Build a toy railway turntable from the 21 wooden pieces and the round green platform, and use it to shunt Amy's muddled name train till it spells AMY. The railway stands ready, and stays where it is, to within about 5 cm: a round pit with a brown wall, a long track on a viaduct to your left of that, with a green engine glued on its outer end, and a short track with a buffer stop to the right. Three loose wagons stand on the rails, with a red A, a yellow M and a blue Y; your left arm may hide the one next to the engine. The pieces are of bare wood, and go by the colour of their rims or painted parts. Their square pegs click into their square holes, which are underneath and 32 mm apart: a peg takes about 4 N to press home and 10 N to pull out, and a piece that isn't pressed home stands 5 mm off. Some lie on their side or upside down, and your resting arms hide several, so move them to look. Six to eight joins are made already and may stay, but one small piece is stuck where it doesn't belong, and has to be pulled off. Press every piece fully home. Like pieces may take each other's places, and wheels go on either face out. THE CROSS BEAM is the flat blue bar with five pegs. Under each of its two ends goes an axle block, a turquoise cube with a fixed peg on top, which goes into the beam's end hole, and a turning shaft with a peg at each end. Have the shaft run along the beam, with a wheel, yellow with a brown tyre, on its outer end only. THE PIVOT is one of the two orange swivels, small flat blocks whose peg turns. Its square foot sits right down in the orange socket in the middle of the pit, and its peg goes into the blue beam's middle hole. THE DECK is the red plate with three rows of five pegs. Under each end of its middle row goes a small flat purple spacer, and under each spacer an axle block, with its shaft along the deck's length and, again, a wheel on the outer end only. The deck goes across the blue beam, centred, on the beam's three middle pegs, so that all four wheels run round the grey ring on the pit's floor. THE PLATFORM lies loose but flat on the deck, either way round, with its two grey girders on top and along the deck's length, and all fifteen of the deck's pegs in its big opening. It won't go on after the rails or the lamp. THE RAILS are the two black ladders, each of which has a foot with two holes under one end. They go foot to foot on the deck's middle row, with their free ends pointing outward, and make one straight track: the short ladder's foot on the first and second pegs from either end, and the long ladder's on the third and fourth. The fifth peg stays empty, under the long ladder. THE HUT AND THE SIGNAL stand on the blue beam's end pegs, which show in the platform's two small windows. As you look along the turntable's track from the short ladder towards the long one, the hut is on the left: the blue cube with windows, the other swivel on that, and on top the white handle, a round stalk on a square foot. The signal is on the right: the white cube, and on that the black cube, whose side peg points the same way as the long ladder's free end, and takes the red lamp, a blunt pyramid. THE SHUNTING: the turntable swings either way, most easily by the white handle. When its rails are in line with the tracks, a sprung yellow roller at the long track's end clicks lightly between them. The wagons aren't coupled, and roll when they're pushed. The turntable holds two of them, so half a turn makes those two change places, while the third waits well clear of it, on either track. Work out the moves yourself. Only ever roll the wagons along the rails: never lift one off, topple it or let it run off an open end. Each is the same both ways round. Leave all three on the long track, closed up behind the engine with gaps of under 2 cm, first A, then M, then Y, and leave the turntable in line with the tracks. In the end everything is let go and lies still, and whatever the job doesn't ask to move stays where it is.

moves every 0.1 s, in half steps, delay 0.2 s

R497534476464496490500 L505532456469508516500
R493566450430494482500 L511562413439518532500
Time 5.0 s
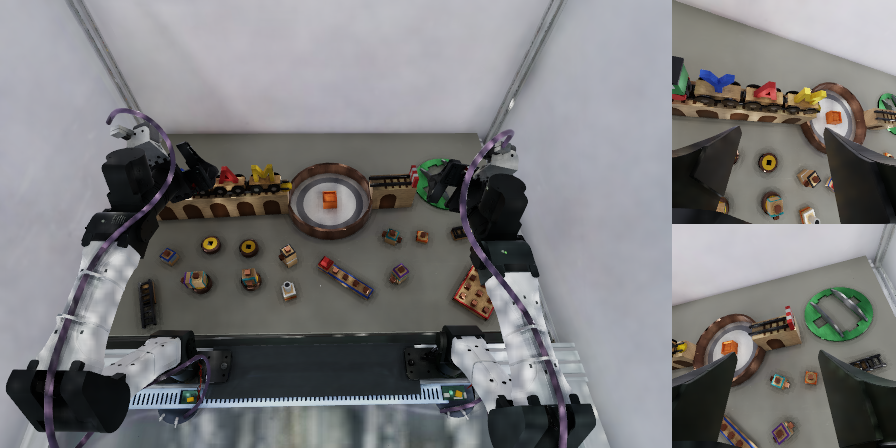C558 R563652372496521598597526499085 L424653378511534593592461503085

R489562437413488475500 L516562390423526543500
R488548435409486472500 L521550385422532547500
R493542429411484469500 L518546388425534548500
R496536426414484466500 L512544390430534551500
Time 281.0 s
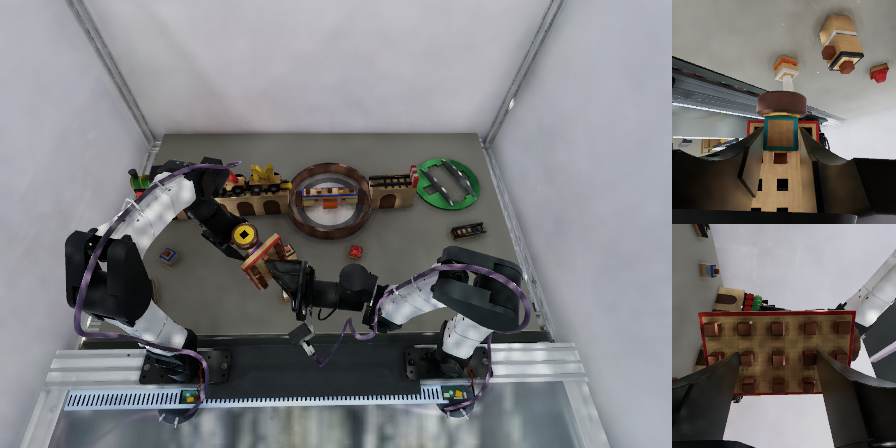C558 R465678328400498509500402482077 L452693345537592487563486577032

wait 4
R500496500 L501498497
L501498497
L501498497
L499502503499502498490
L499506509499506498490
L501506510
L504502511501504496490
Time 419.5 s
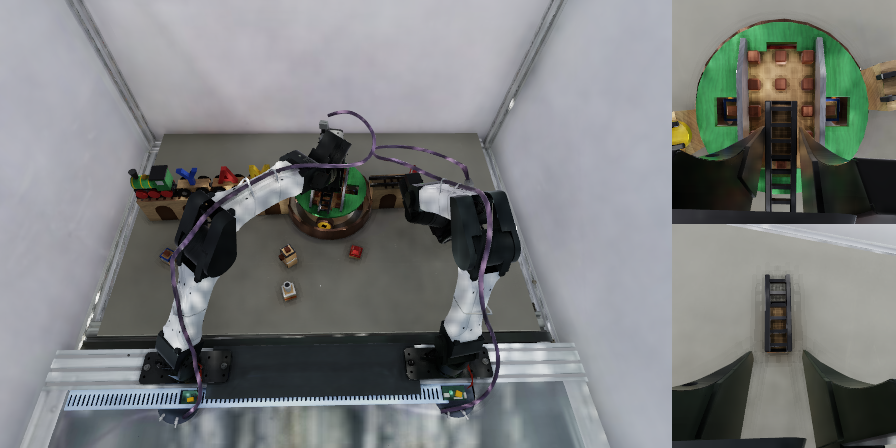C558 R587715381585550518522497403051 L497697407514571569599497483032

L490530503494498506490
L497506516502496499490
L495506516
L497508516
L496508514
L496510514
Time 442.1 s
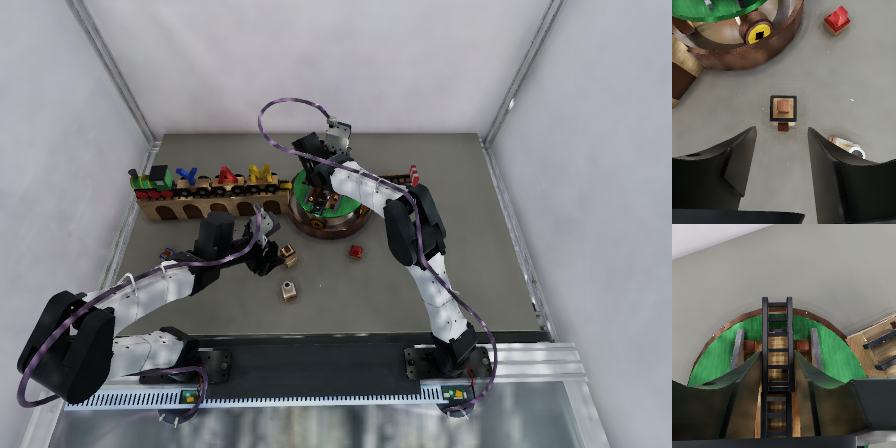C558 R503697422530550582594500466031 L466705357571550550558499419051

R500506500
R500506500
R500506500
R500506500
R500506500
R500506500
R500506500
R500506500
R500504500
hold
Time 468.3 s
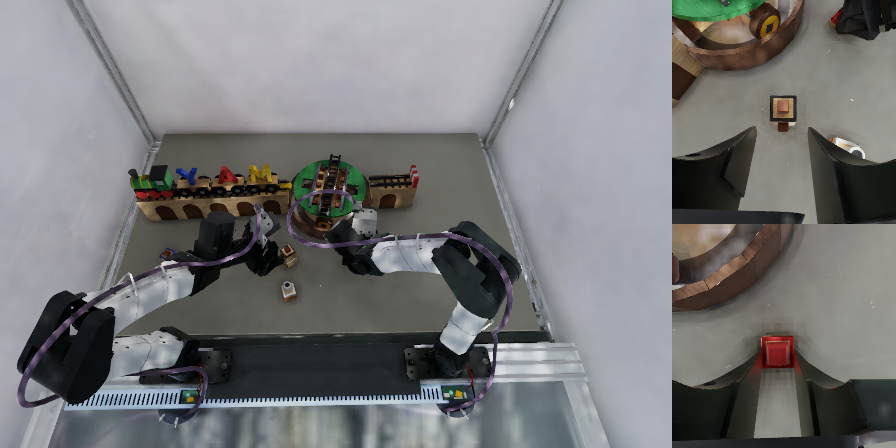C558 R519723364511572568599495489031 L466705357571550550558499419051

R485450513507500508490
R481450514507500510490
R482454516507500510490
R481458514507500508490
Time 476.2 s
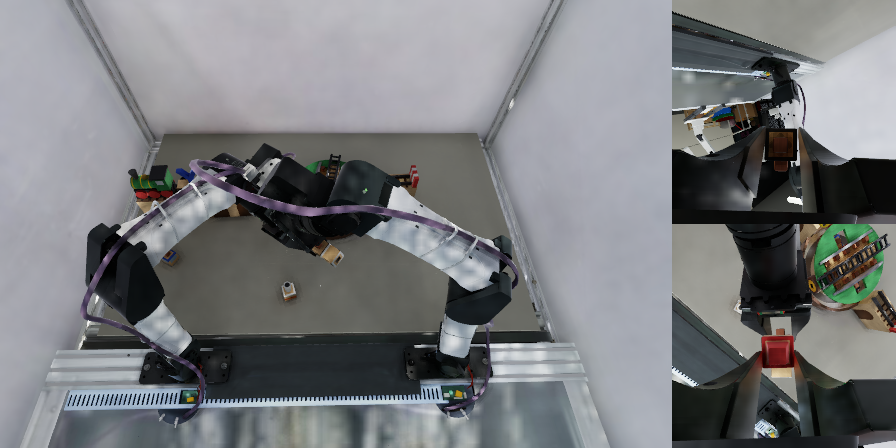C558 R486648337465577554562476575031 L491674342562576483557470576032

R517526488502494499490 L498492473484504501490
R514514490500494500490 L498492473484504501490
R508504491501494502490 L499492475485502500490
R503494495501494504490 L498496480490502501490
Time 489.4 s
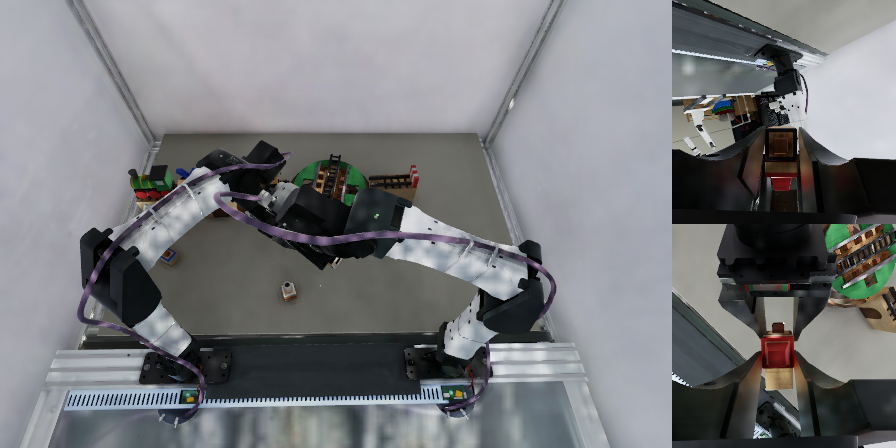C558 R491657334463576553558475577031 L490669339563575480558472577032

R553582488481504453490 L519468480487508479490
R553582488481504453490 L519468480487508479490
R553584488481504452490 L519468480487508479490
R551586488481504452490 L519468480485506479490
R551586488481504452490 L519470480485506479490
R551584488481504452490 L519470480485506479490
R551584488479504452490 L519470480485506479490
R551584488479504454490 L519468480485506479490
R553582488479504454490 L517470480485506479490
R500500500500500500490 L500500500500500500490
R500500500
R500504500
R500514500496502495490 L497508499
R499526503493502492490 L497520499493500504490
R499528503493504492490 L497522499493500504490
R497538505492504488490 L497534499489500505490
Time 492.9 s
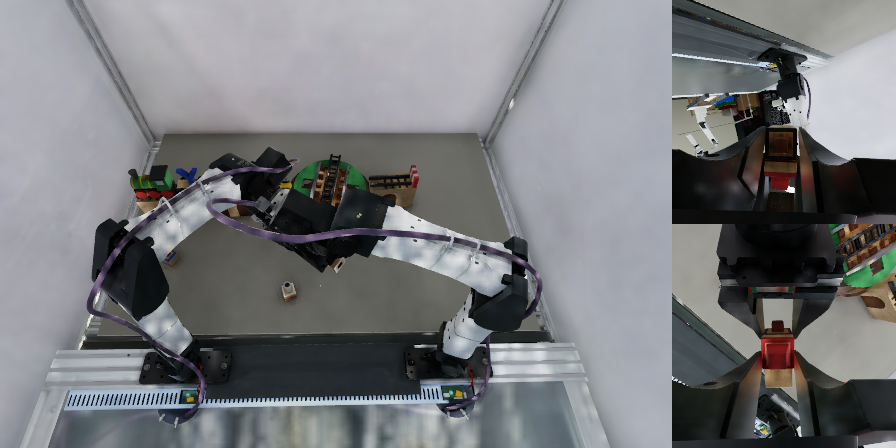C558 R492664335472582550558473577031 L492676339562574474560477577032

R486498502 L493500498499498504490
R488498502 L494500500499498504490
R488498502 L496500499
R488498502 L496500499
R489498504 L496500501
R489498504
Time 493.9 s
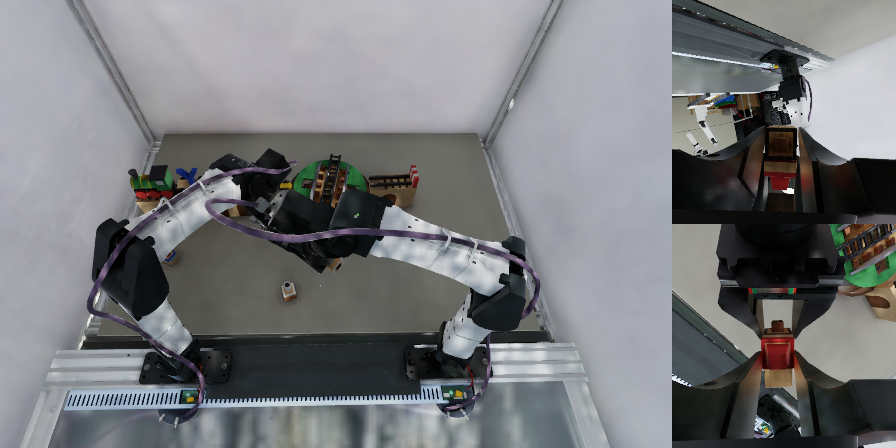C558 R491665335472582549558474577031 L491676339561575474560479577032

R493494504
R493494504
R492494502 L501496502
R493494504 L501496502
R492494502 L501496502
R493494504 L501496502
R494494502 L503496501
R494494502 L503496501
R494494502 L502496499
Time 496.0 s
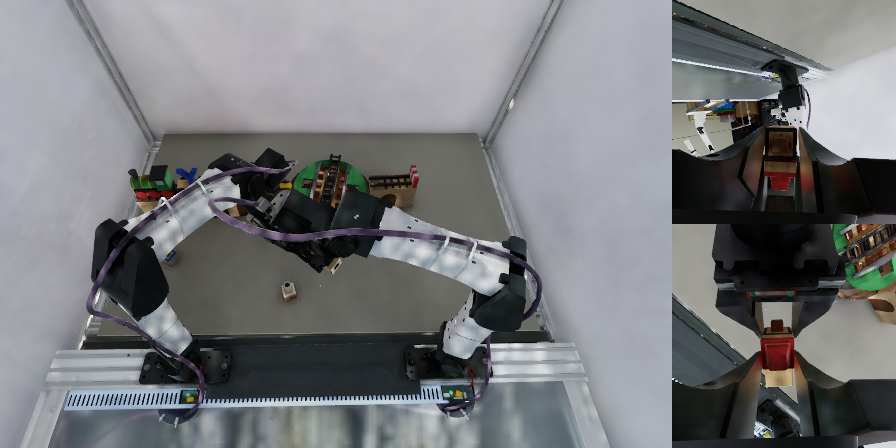C558 R491667336470582549559476577031 L489678340557579477559481579032

R541556483485500471490 L521432475492508469490
R541556483484500469490 L521432475492508467490
R541556483484500469490 L521432475492508467490
R541554483484500469490 L521432475492508467490
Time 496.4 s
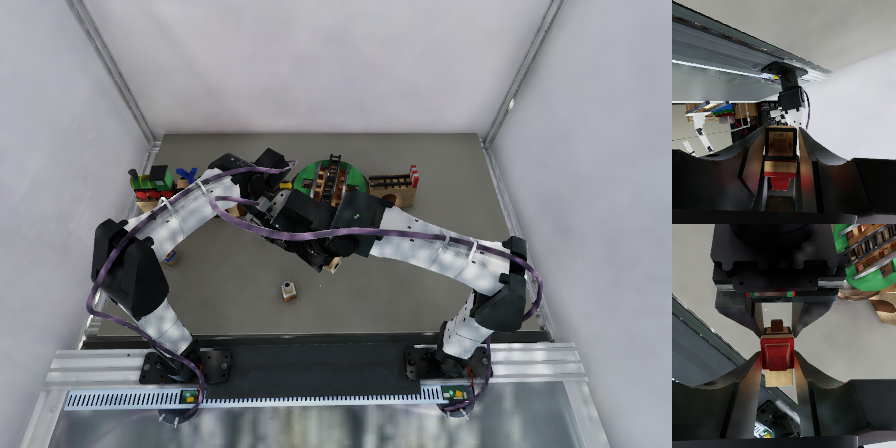C558 R491667336469582549559476577031 L489678340557579477559481579032

R541556483484500469490 L521434475492508469490
R543556483484500469490 L521436475492508469490
R543558483484500467490 L523438474491508469490
R543560483484500467490 L523442474491508469490
R543562483483502465490 L523442474491508469490
R543562483483502465490 L523442474491508469490
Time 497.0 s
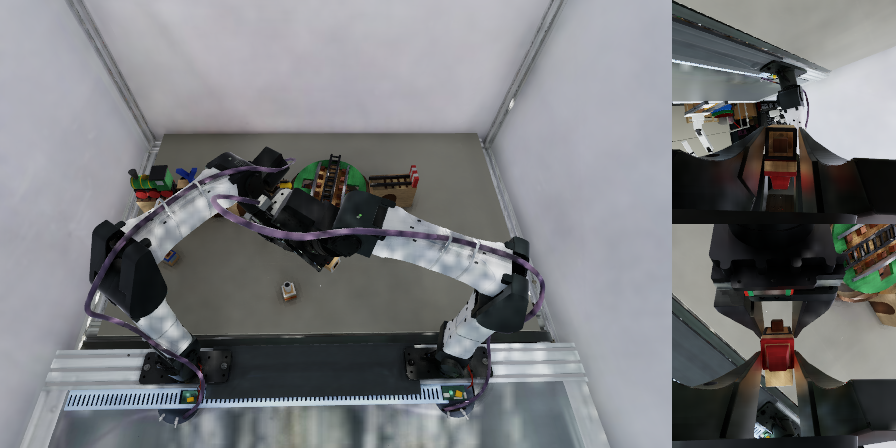C558 R490666336468581549559476577031 L489677340557579478558480579032

R543562483483502465490 L523444474491508469490
R543562483483502465490 L523444474489510470490
R543562483483502465490 L525444473489510470490
R543564483483502465490 L525444473489510470490
R545564482483502465490 L525444473489510470490
R545564482483502465490 L525446473489510470490
R545564482483502465490 L525446473489510470490
R545564482483502465490 L525446473491510469490
R500500500500500500490 L500500500500500500490
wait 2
R502510499 L505500496
R505514496496502495490 L509504495496504495490
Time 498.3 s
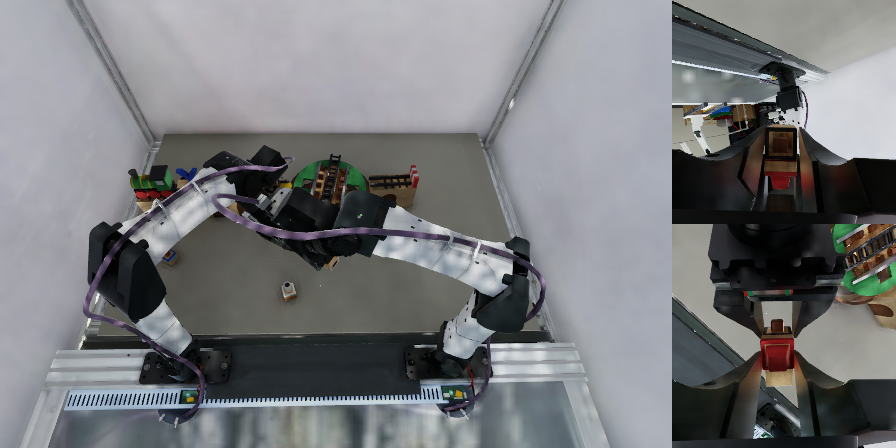C558 R490665337467580550558476578031 L488676341556580481557479579032

R505514496496502493490 L508506493494504495490
R505516496496502493490 L508506493494504495490
R507516496496504493490 L514502491493506492490
R507516496496504493490 L519500488493508490490
R508516493496504493490 L522496485493510485490
R508518493496504493490 L528494483492512481490
R510518491496504493490 L531492480492514480490
R510518493496504493490 L531492480492514480490
R510518493496504493490 L531492480492514480490
R510518493496504493490 L531492480492514480490
R510518493496504493490 L531492480492514480490
R510518493496504493490 L531492480490514480490
R510518493496504493490 L531492480490514480490
R510518493496504493490 L531492480490514480490
R510518491496504493490 L531492480490514480490
R510518493496504493490 L531492480490514480490
R510518493496504493490 L531492480490514480490
R510518493494504494490 L531492480490514480490
R510518493494504494490 L531492480490514480490
R510520493494504494490 L531492480490514480490
R510518493494504494490 L531492480490514480490
R510518491494504494514 L531492480490514480490
R510518491494504494513 L531492480490514480490
R514520490493504492513 L531492478490514480490
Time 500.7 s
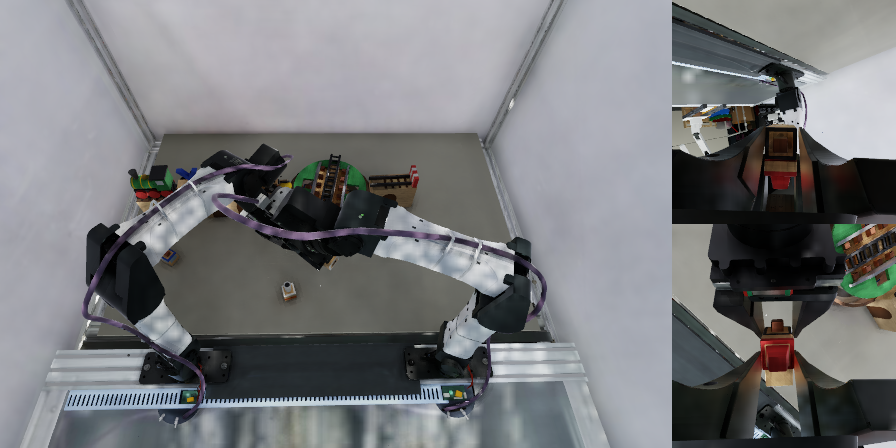C558 R490665337466580550558476578031 L488675341556580481557479579032

R521516487493504492500 L511520495494508495490
R533500479493506490500 L511520495494508494490
R541482469493506490500 L511520496494506495490
R539462463496504493500 L508524500499508498490
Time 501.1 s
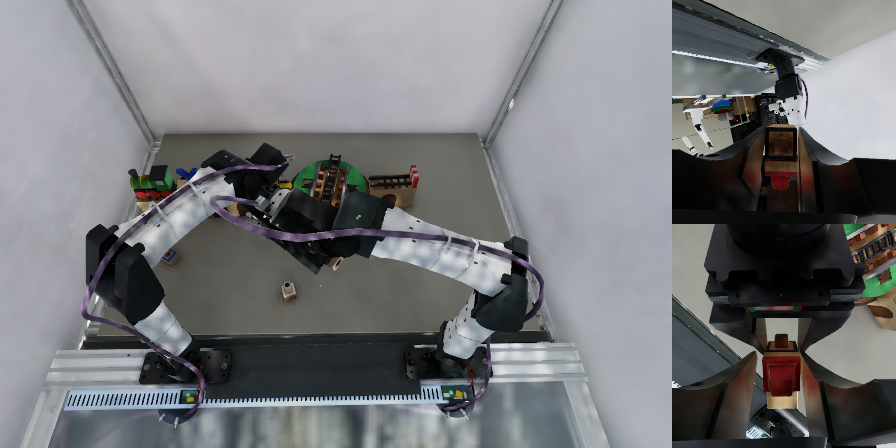C558 R490666336468581549558475578043 L491672339561576478558476578032

R534442460497504499500 L501530504503508503490
R518442471500502506500 L492540555538520513490
R507450481503502510500 L483552608575528525490
R507460489503504510500 L480558657601530536490
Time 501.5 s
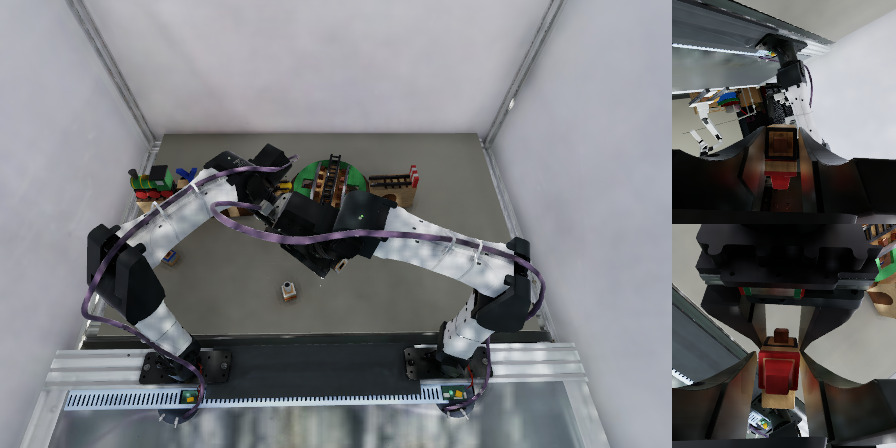C558 R494664332472584547557475578043 L494669336566570473562469572032

R505468484499502509500 L472566687617526545490
R498470473493498513500 L463568719624516554490
R493474464488494514500 L456568748631508558490
R489474459486492515500 L448558772635500563490
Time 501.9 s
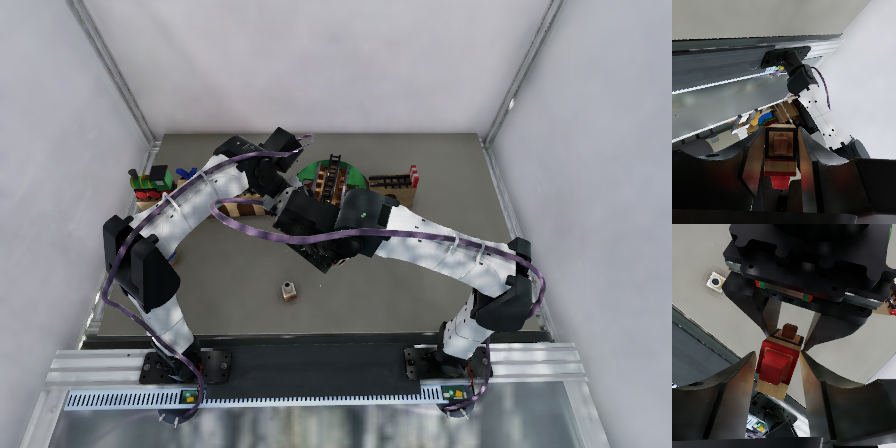C558 R496662337477580556560467573045 L497667346562577486576446536032

R489476457484492515500 L444546783637494564490
R497474470491494511500 L426532783634488574490
R511482488495500506500 L410526777629482579490
R520488498 L397518769623472585490
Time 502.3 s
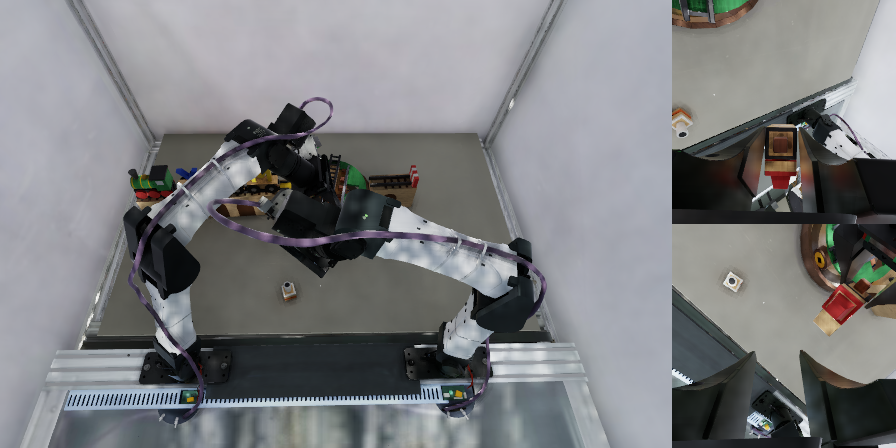C558 R492660331469582549559476577045 L500669372555580523583444494032

R521492502 L386510761617464587490
R518490505 L385510728600458580490
R513492507 L386508699585454570490
R508496506 L395516648560452551490
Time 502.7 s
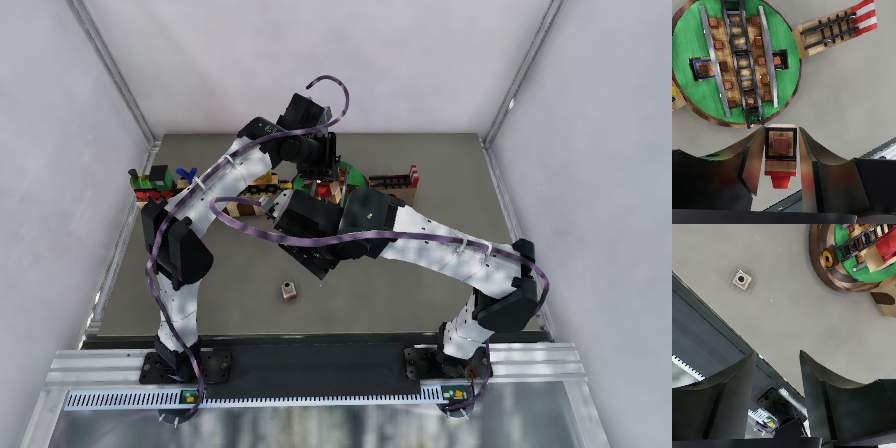C558 R493659330468582547559478578045 L497671397540571557591474468032

R502500508 L404530607538452536490
R500500508 L405548580522452529490
R500500508 L406552569517452526490
R500500506 L408538566516452524490
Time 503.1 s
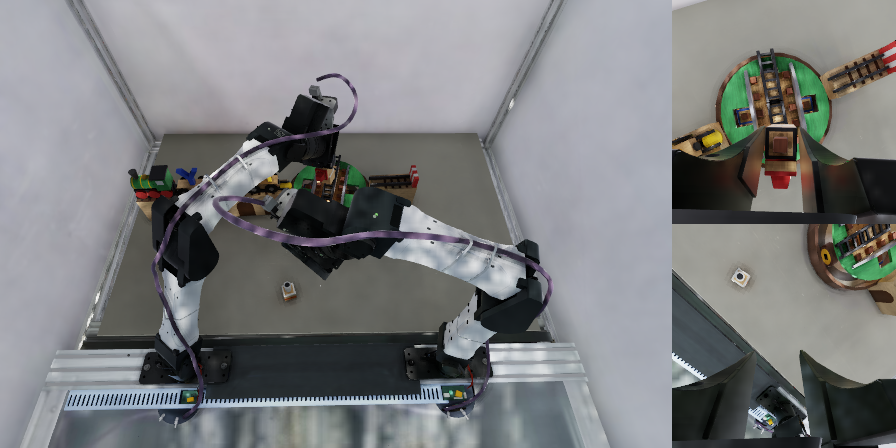C558 R494659330469582547559478578045 L496673406534565568593489464032

R499500504 L408526568518452524490
L408516568520452523490
L408516568520452523490
L408516568520452523490
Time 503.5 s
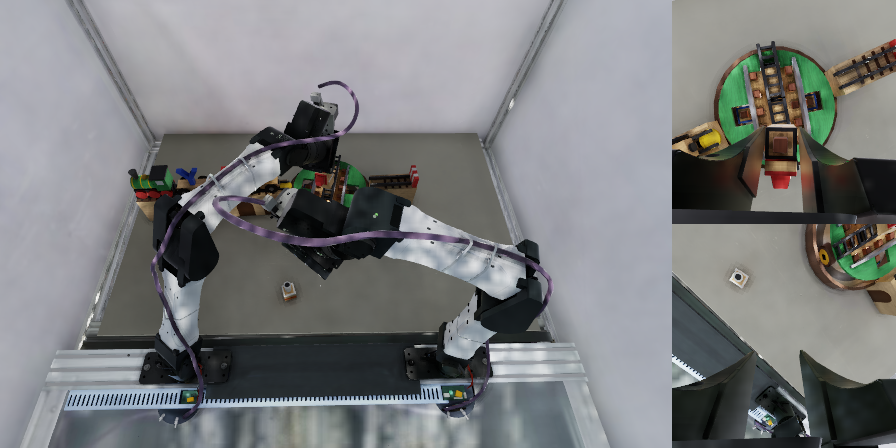C558 R494659330469582548559477577045 L495675406533566568593489464032

L408518566518452524490
L412516561517454522490
L419514555515458521490
L428510543513462521490
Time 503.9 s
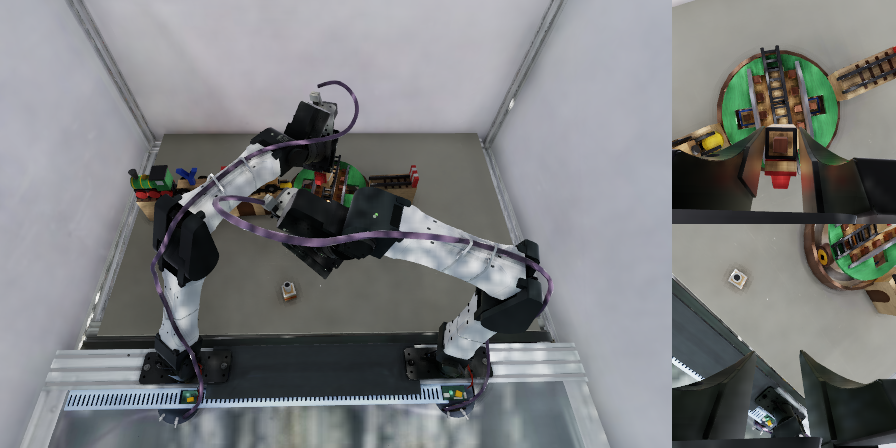C558 R494659331469582549559477577045 L494676409530564571594491467032

L442500530512468517490
L456492520511474515490
L465486515512478513490
L470486511510482512490
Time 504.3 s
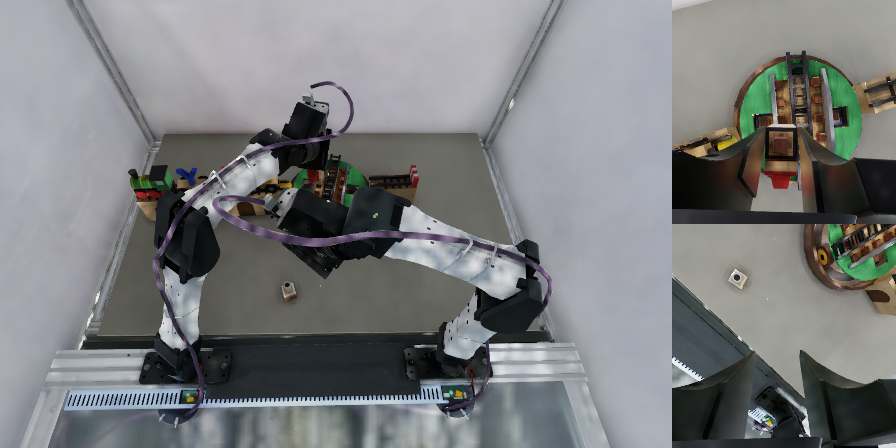C558 R494659331469582549559477577045 L488679413521564574597496475032

L474486510509484510490
L477490507507488508490
L483490505504492505490
L490492501503496503490
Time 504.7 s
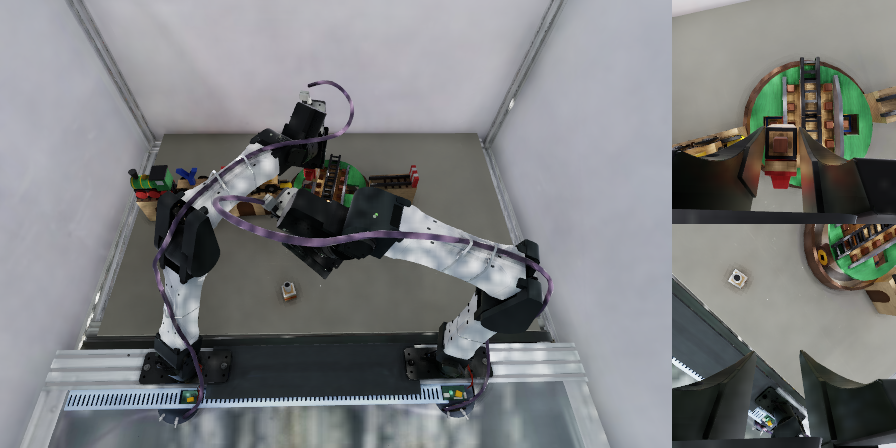C558 R494659331469582549559477577045 L485678414514562577598500482032

L496494499
L499494498
L501494497
L501494497
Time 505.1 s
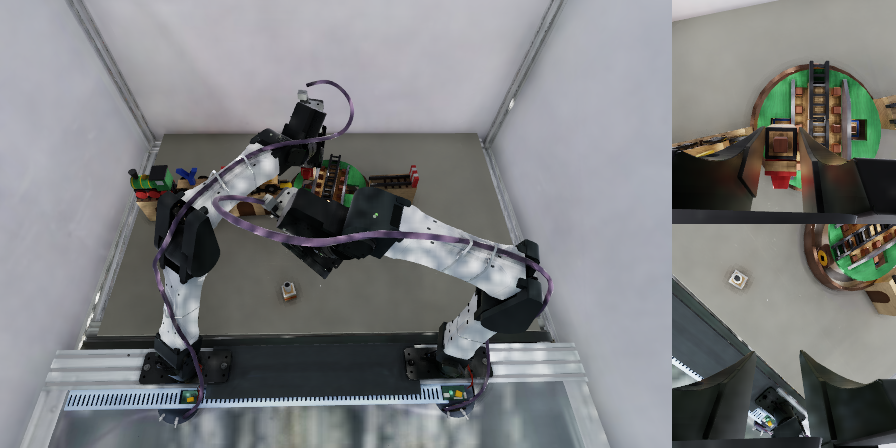C558 R494659331469582549559477577045 L484678415511562578599502484032

L501496497
L501496497
L501496497
L501496497
L501496497
L501496497
L501496497
L501494497497502499490
L501492497494502500490
L501504497494502500490
L504516499
L504536499
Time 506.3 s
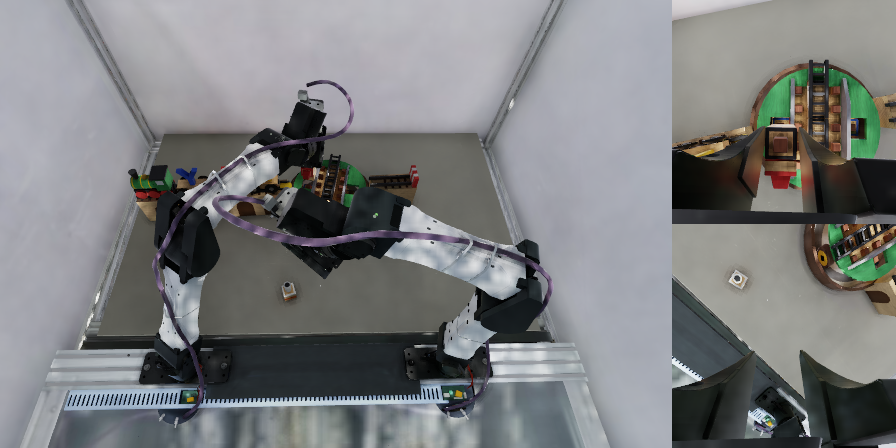C558 R494659331469582549559477577045 L484676414512562578599501483032

L504544499
L503544501
L506528505
L506522506
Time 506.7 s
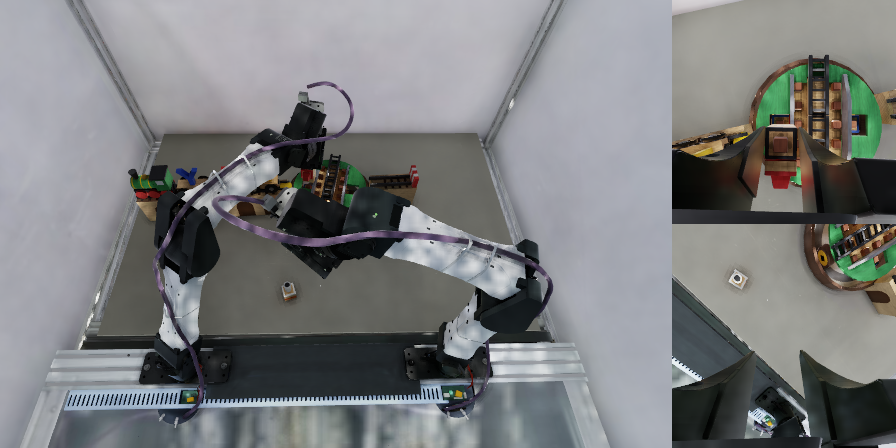C558 R494659331469582549559477577045 L484680413512564576598502483032

L506522506
L506526506
L506526505
L506522505
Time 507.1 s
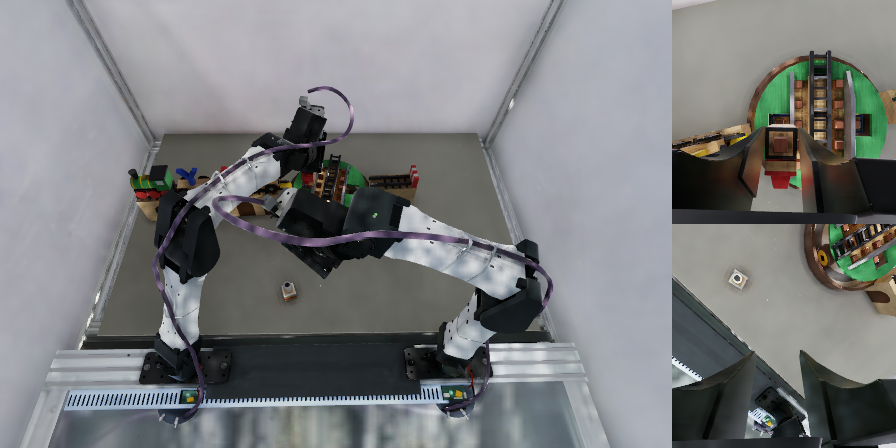C558 R494659331469582549559477577045 L484683414512564576599502483032

L503520501
L500522500
L499522498
L499520498
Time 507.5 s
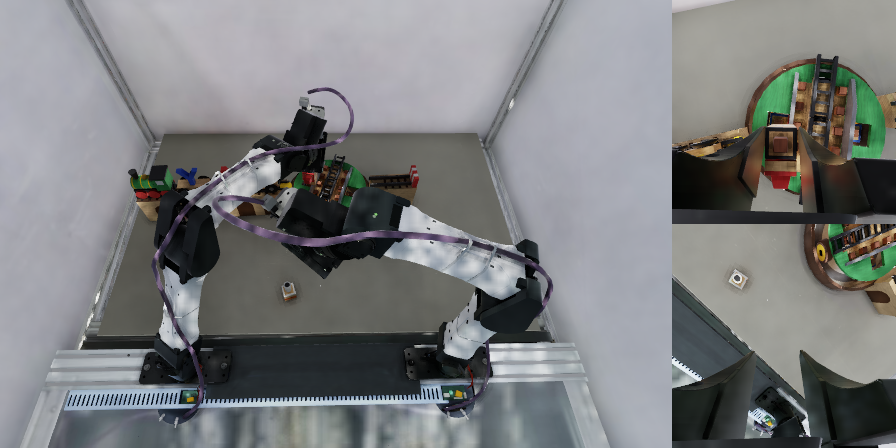C558 R494659331469582549559477577045 L485683415513562577599501483032

L499520498
L499520496
L499520496
L499520496
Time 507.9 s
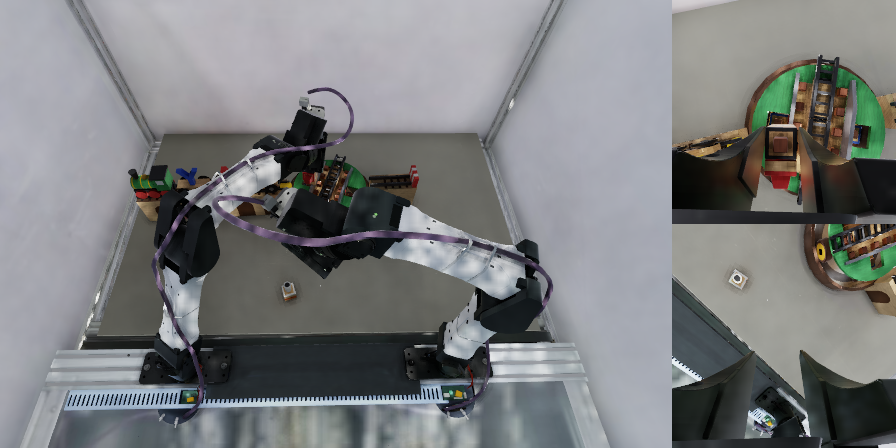C558 R494659331469582549559477577045 L485683415513562577599501483032

L499520496
L499520496
L499518496
L499518496
L499518496
L499518496
L499518496
L499518496
L499516496
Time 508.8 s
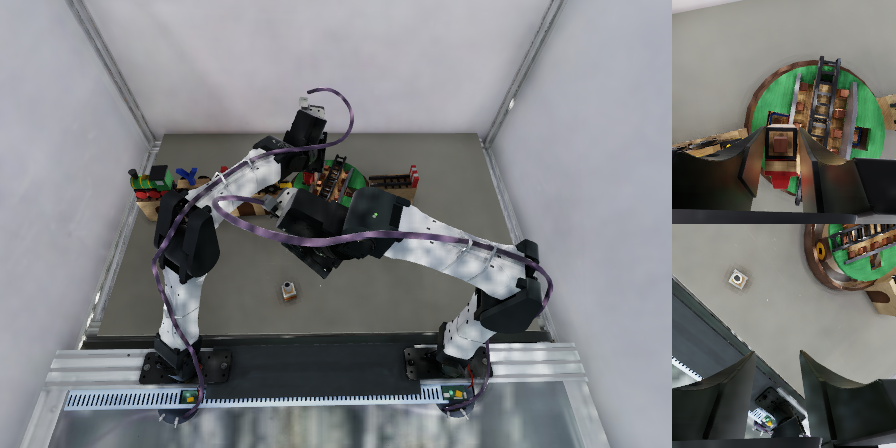C558 R494659331469582549559477577045 L485683415512562578599500484032

L497516497
L497516497
L497516497
L499516496
L499514496
L499514496
L497516497
L497514497
L497514497
L497514497
L496506493495500504490
L495496489492500507490
L495482489492500507490
L493466492493500504490
L496456493497502503490
L497444497502502499490
L500446500
L501446504508502498490
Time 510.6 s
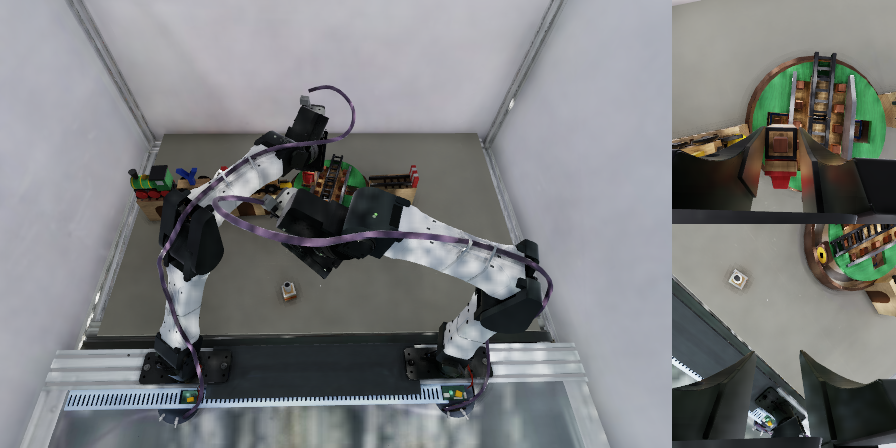C558 R494659331469582549559477577045 L485683414511566574599502484032

L502446506511502496490
L500444508511500496490
L500446508511500496490
L501446510513500496490
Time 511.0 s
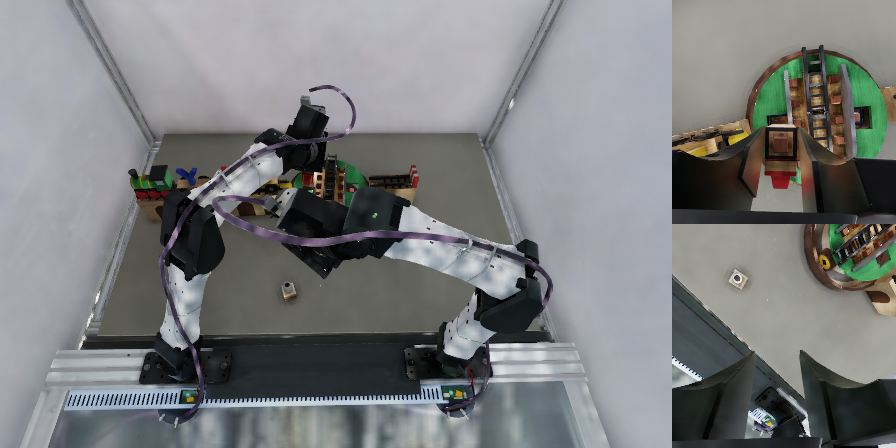C558 R494659331469582549559477577045 L484683413511568573599502484032

L503446510513500496490
L504448513515500493490
L507448515515500493490
L504458513513500494490
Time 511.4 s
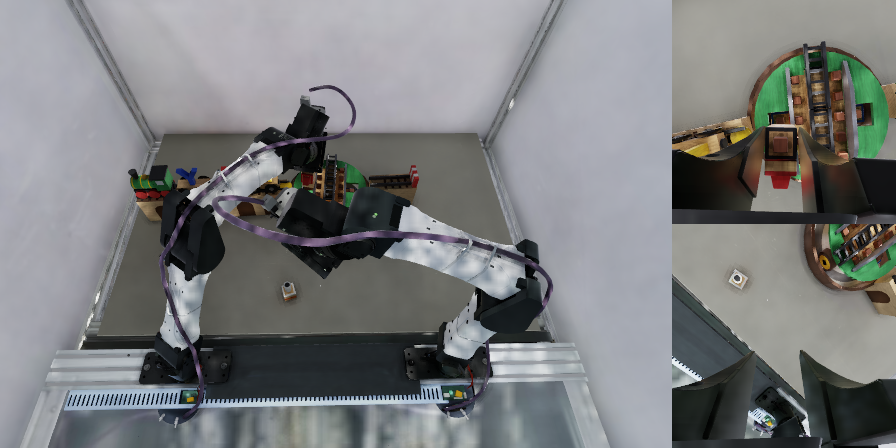C558 R494659331469582549559477577045 L484682413510568573599502484032

L503466510511500496490
L500474508510500497490
L500476506508500498490
L499478504508500498490
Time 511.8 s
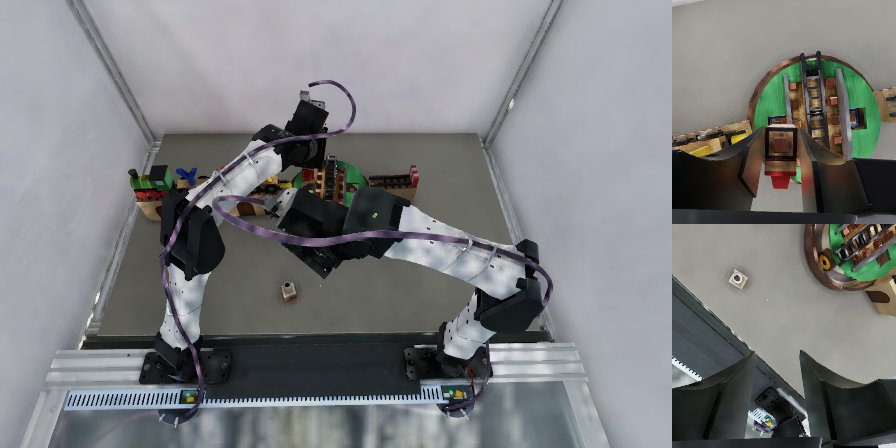C558 R494659331469582549559477577045 L485679414511566574599502484032

L498482501
L498486501
hold
L499512496
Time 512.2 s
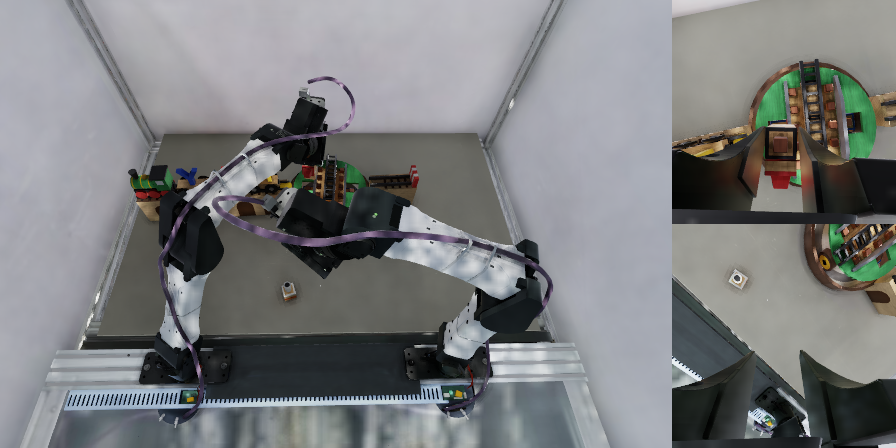C558 R494659331469582549559477577045 L485675415513562577599501484032

L499520496495500504490
L499522496495500504490
L501518497
L501516497
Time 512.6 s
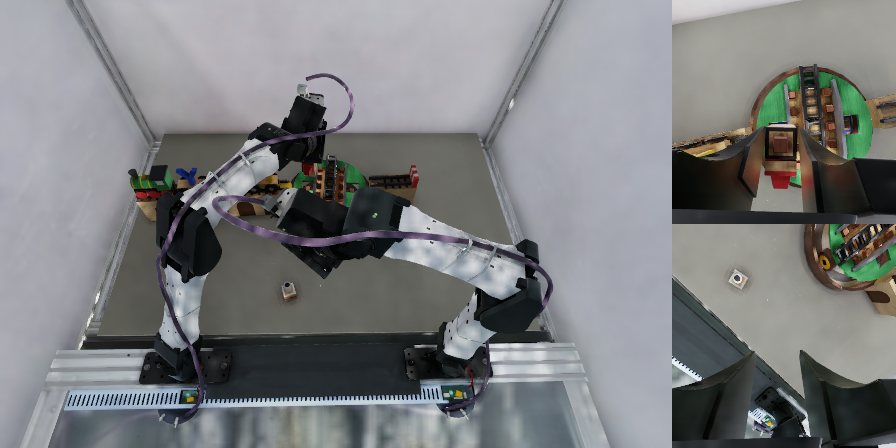C558 R494659331469582549559477577045 L485674415513562578599500484032

L501516497
L501516497
L501514497
L492516496498498501490
L475516493503496497490
L457518488508492493490
L451492492515490487490
L471448507524492482490
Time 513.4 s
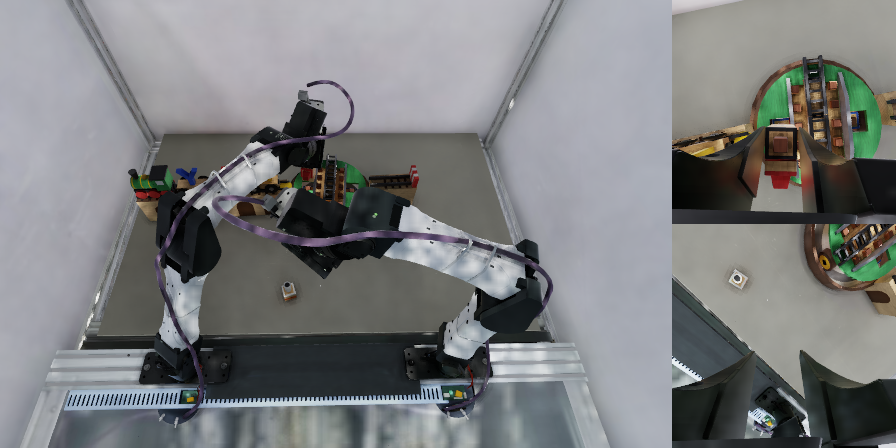C558 R494659331469582549559477577045 L482684412510567574599504484032

L485424526528492481490
L496432528524494484490
L498454520515496489490
L496468514510496491490
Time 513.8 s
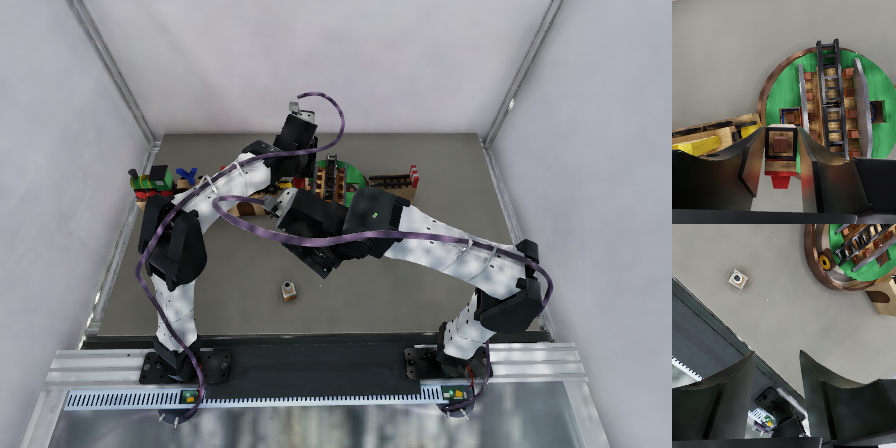C558 R494659331469582549559477577045 L479681411511562578599501486032

L493472511508496491490
L493472511508496493490
L494476508506496494490
L497480503505498494490
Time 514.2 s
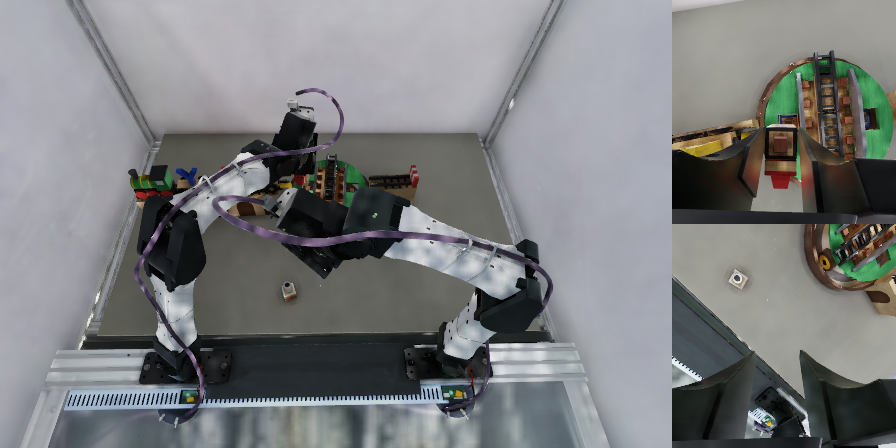C558 R494659331469582549559477577045 L479680412511560580599500487032

L500490500
L502500499
L502506499
L502508499
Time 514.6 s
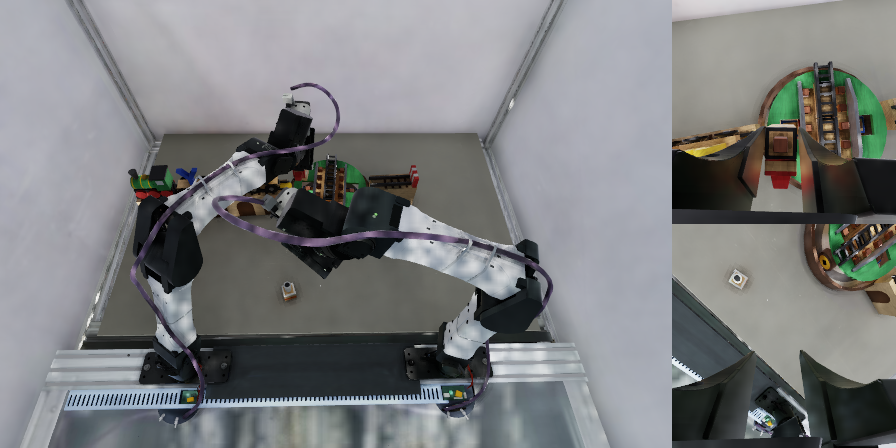C558 R494659331469582549559477577045 L478676413512557582599498488032

L502508499
L502508499
L502508499
L502508499
L502508499
L502508499
L502508499
L499512503494494502490
L497516505492486502490
L497516505492486502490
L501514510495488504490
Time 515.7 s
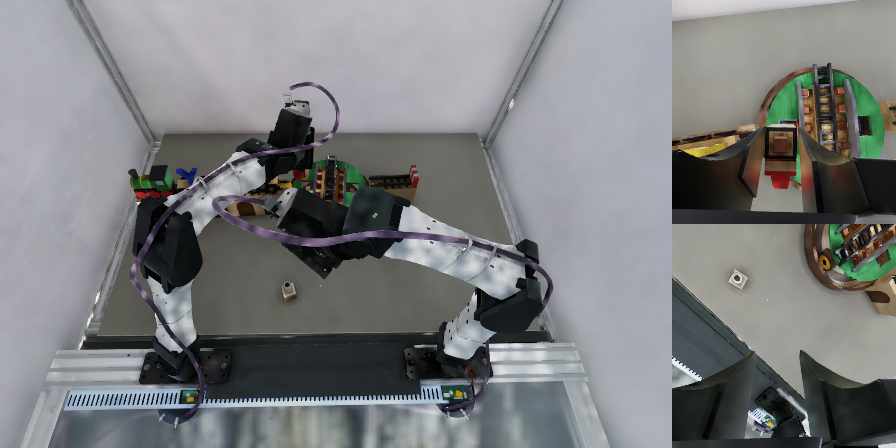C558 R494659331469582549559477577045 L478676413511557581599497489032

L503512510495490504490
L509506514497492503490
L508504512499494503490
L504506507499494504490
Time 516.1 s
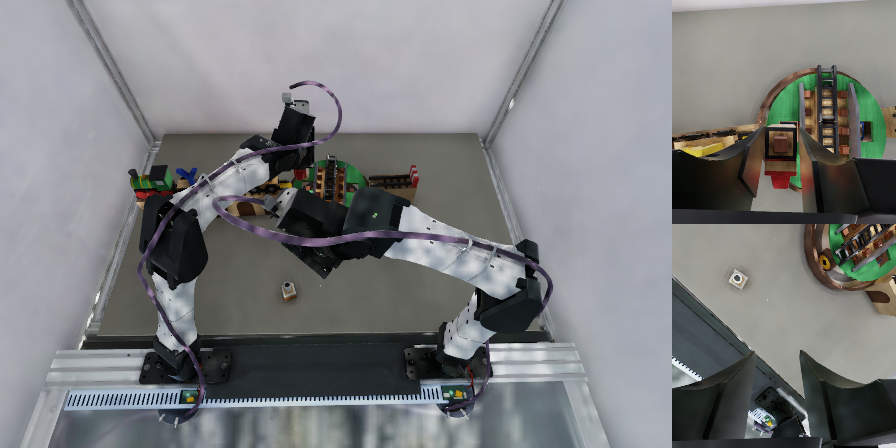C558 R494659331469582549559477577045 L478677415507559581600496494032

L501508502497496505490
L500508500497496505490
L502506499
L502506499
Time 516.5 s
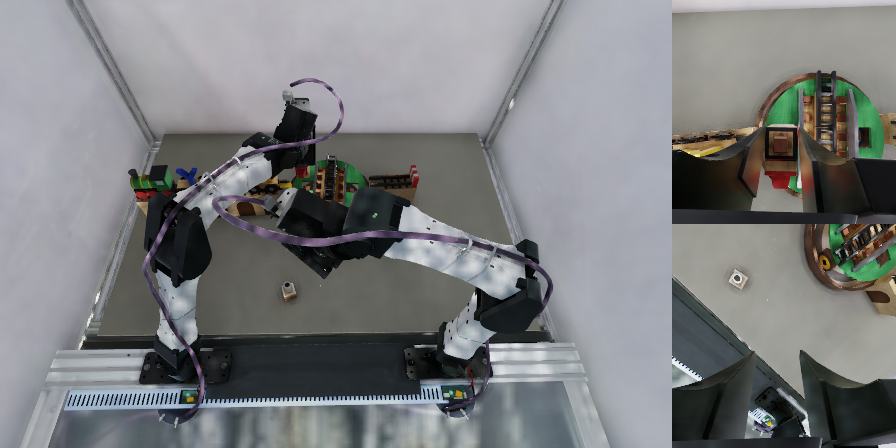C558 R494659331469582549559477577045 L479677416506558581600496496032

L504506499
L504506499
L505504496
L505500496
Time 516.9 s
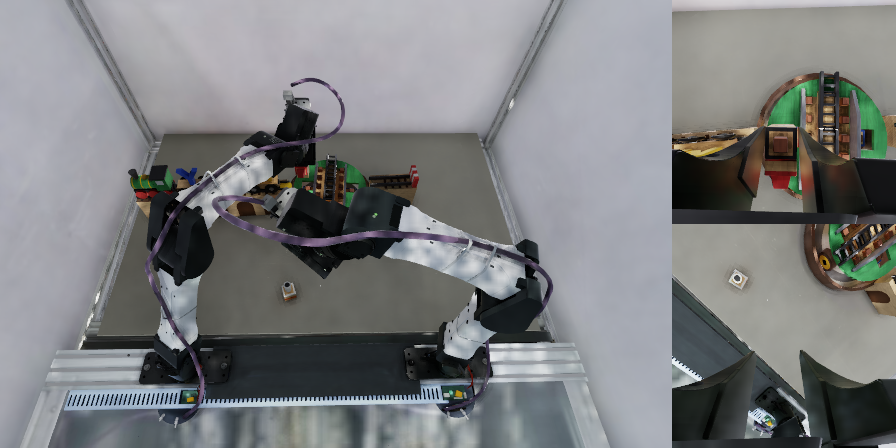C558 R494659331469582549559477577045 L478678416504559580600498497032

L506498498
L502496499
hold
hold
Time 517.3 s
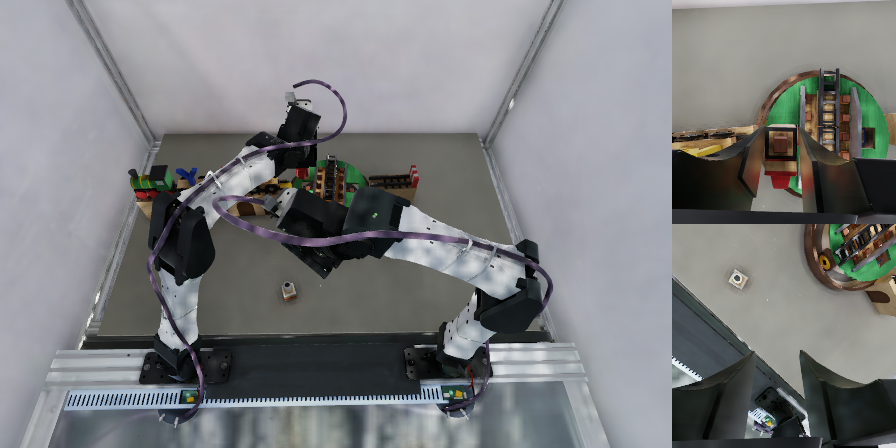C558 R494659331469582549559477577045 L479679416504560580600498497032

hold
L502498499
L506500498499502498490
L506510498
L508520498
L508528498
L508534498
L508534498
L508530500
L509526501
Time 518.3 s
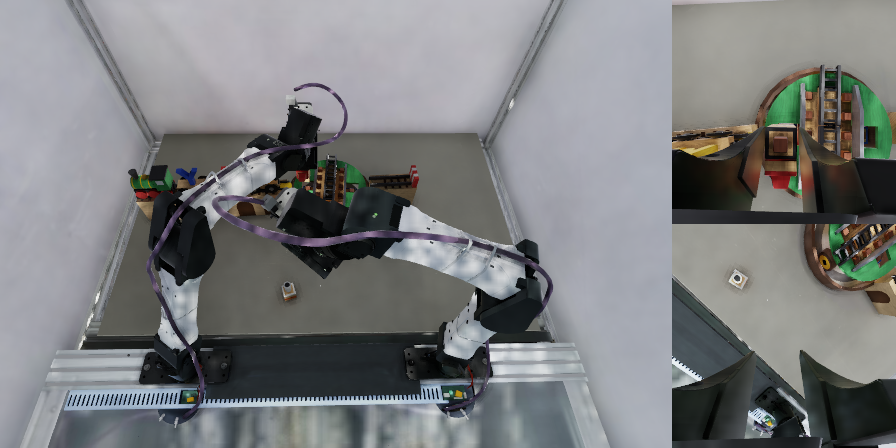C558 R494659331469582549559477577045 L479682415503561579600499497032

L509528501
L509524501
L507518502
L506514500
